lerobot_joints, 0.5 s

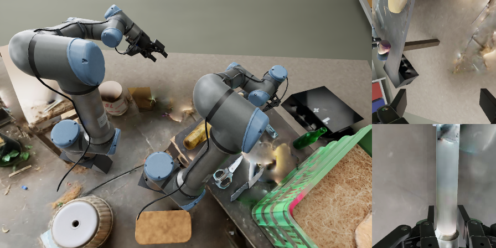R joints -113 -116 -100 -53 90 105, 506 -550 50, 0 0 -100, -78 62 0, 30. L joints -77 -102 -113 -67 44 198, 536 -11 159, 3 -73 -68, 3 68 -73, 87. Camera -167 -275 1086, 39 3 -92, 31 -95 10
{"right_j1.pos": -112.5, "right_j2.pos": -116.2, "right_j3.pos": -100.5, "right_j4.pos": -53.3, "right_j5.pos": 89.9, "right_j6.pos": 105.2, "right_grip.pos": 34, "left_j1.pos": -77.3, "left_j2.pos": -102.1, "left_j3.pos": -112.5, "left_j4.pos": -67.0, "left_j5.pos": 43.9, "left_j6.pos": 198.4, "left_grip.pos": 100}

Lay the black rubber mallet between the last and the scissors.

{"right_j1.pos": -113.4, "right_j2.pos": -112.7, "right_j3.pos": -104.9, "right_j4.pos": -52.5, "right_j5.pos": 89.9, "right_j6.pos": 116.1, "right_grip.pos": 0, "left_j1.pos": -77.3, "left_j2.pos": -102.1, "left_j3.pos": -112.5, "left_j4.pos": -67.0, "left_j5.pos": 43.9, "left_j6.pos": 198.4, "left_grip.pos": 100}
